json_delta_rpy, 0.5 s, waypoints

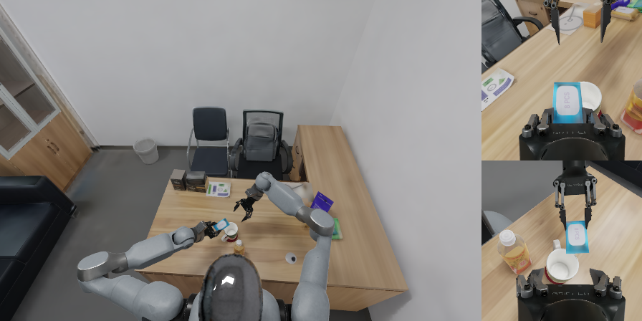R 515 35 214, -27 49 -83, 78 62 12, 77. L 468 144 164, 56 -45 -70, -75 -64 -19, 46. Camera -94 -28 1346, 68 5 -73, 6 -100 -1

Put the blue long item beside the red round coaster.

{"right": {"position": {"x": -66.0, "y": -13.4, "z": 9.6}, "rotation": {"roll": -10.0, "pitch": 0.1, "yaw": -30.0}, "grip": 0.55}, "left": {"position": {"x": 9.3, "y": 90.1, "z": -98.4}, "rotation": {"roll": -6.9, "pitch": 7.5, "yaw": -10.0}, "grip": 0.00}}
